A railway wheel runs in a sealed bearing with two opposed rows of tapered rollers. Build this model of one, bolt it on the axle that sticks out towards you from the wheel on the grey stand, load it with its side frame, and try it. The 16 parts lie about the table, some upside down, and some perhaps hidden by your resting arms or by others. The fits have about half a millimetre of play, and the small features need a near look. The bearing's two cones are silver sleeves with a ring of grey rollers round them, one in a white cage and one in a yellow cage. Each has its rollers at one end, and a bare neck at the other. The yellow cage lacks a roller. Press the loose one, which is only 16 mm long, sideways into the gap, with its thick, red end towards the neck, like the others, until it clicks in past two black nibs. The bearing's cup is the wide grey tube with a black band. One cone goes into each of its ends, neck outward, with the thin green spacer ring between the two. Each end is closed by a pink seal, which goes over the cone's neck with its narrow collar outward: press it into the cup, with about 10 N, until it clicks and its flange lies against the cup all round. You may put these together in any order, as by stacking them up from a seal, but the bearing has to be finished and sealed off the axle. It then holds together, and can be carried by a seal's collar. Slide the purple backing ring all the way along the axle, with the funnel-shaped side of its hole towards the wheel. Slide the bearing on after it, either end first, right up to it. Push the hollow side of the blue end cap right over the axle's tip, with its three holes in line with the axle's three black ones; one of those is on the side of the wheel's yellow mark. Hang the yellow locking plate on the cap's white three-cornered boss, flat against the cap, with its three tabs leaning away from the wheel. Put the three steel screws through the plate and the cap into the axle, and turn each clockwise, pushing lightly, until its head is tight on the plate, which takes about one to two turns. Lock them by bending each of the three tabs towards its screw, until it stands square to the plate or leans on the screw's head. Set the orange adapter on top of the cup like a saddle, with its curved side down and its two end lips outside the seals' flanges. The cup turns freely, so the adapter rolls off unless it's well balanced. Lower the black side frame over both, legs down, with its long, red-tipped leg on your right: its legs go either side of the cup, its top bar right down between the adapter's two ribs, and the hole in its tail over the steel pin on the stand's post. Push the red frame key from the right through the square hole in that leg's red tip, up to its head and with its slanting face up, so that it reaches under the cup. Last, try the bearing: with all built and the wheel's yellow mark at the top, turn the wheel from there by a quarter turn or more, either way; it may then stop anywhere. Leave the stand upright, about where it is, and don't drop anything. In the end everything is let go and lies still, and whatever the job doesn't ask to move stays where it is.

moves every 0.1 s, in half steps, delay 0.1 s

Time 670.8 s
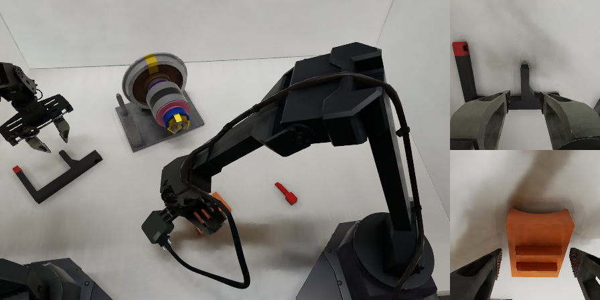C556 R491673324520597516437500577067 L397662362500600499429500430037

R502510502
R504510501
R504506503
hold
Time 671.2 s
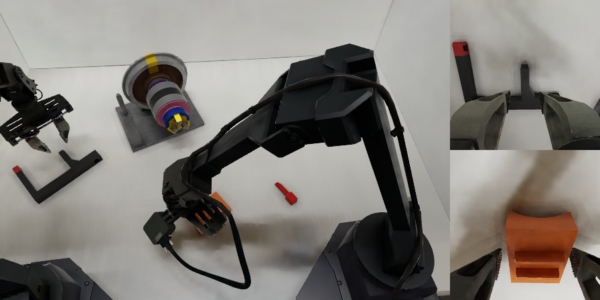C556 R491675325520597516437500577067 L397662362500600499429500430037

hold
hold
hold
R500500498500500500460
R500500498500500500460
